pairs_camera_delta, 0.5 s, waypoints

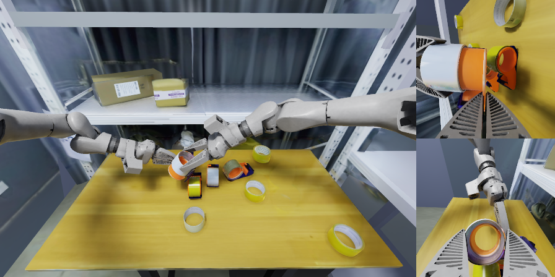R -87 79 637, -84 44 33, 0 -60 80, 85. L -131 96 724, 83 27 49, -53 68 51, 4. Base. Camera 649, 0 -82 -58

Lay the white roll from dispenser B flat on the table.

R: position x=+26 y=-3 z=+0 rotation rx=-1.4 ry=-8.9 rz=+10.8 grip=-25 | L: position x=-2 y=+1 z=+1 rotation rx=+0.1 ry=-0.2 rz=+0.2 grip=-4 | base forward=+0 left=+0 turn_left=+0.0
